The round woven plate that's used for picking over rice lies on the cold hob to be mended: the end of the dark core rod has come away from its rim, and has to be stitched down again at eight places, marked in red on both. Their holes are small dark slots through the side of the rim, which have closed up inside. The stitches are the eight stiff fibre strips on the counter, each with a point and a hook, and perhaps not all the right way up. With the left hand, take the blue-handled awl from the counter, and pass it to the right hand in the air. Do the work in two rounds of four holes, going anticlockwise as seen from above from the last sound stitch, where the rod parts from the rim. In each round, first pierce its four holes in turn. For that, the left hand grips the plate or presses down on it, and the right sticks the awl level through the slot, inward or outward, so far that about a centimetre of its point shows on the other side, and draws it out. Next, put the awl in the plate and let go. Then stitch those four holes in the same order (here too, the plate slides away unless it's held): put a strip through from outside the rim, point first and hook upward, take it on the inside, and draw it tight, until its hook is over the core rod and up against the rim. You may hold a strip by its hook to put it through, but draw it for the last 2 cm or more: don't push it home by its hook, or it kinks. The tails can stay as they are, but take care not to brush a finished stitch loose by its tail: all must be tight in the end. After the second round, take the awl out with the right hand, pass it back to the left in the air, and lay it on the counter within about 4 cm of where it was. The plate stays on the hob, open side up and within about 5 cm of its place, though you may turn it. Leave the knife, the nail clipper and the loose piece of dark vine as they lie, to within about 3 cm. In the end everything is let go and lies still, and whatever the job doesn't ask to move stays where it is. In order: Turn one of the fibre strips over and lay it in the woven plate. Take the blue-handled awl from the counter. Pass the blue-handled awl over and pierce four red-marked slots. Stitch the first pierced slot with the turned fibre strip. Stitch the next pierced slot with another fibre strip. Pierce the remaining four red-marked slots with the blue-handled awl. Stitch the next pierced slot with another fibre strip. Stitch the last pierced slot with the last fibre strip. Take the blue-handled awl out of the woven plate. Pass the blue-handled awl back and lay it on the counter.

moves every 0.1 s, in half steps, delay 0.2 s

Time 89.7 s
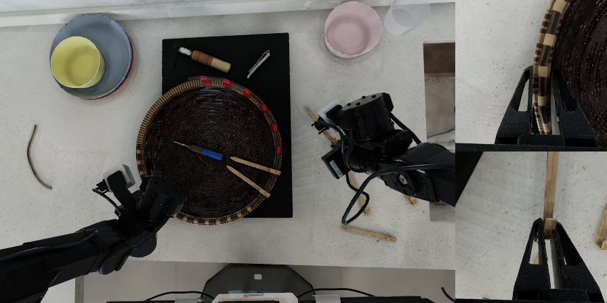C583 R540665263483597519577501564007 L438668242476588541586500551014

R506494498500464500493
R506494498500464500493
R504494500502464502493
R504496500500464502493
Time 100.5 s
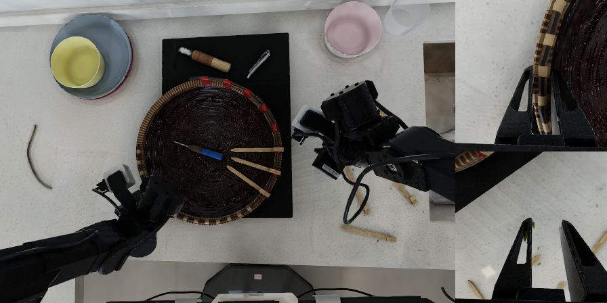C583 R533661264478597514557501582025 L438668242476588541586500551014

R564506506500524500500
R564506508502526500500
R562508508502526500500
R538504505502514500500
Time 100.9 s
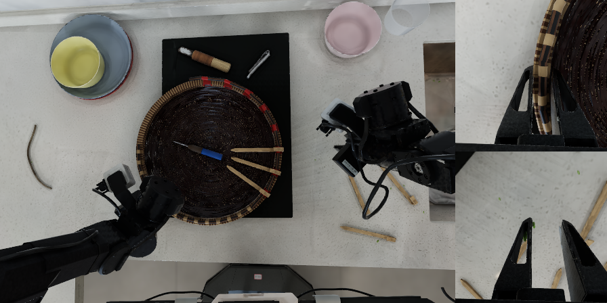C583 R545663265482597518571501570025 L438668242476588541586500551014

R530502504502512500500
R530502504502512500500
R532502504500512500500
R528500504500510500500
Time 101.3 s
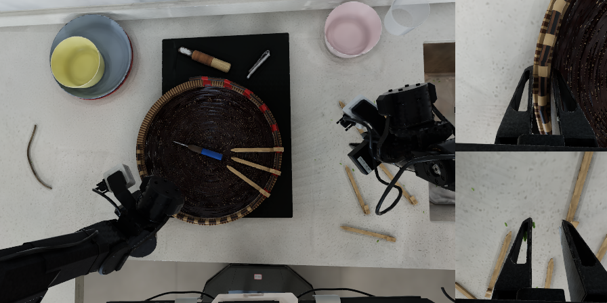C583 R552664265483597520577500564025 L438668242476588541586500551014

R522500504502510500500
R518500501502508500500
R518500501500508500500
R518500503500508500500
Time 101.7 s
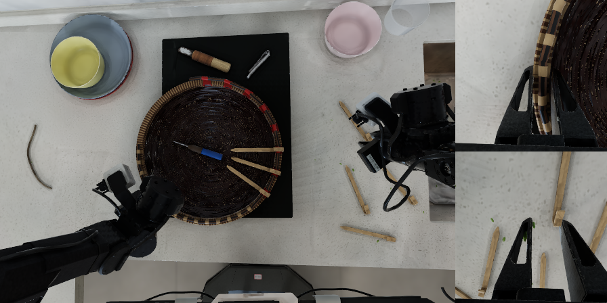C583 R556665266484597520581501559025 L438668242476588541586500551014

R518500503502508500500
R512500503
R506498500
R502496502
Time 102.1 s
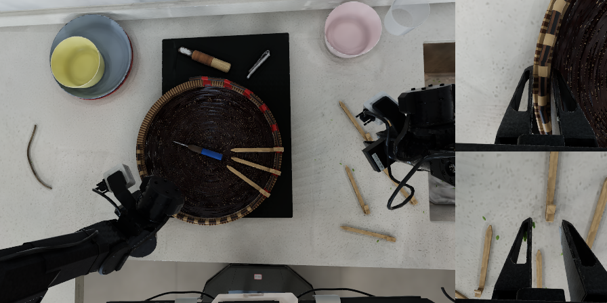C583 R559666266485597521583500556025 L438668242476588541586500551014

R502496502
R502498502
R502498502
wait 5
R500528500
R502556502
R502560496
R503554490492498497500
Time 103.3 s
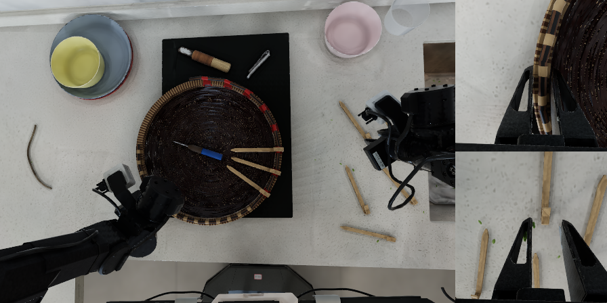C583 R559668268485596525584499555025 L438668242476588541586500551014

R501532492
R500520496
R500510498498500500474
R500506498500500500474
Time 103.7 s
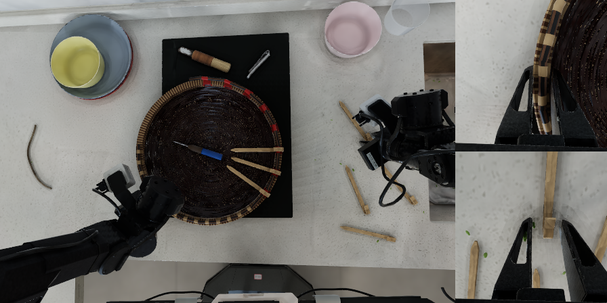C583 R559675267485596522584500555025 L438668242476588541586500551014

R500504498500500500487
R500504498498500500493
R500504498498498500493
R500504498500498500493
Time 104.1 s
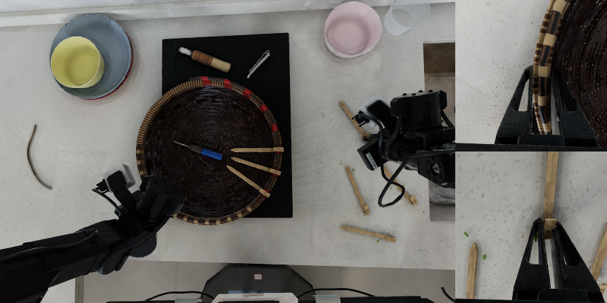C583 R559675267485596522584500555007 L438668242476588541586500551014

R500462498
R498420500498496500493
R489426513502480500493
R478448533510468503493
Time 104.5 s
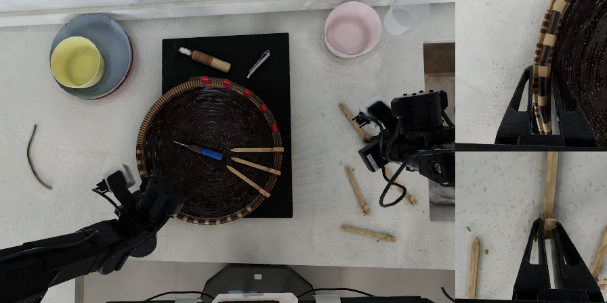C583 R560671264486598517583502556007 L438668242476588541586500551014

R476480526506464502493
R477494518500462500493
R475500520500460500493
R473500520500460500493
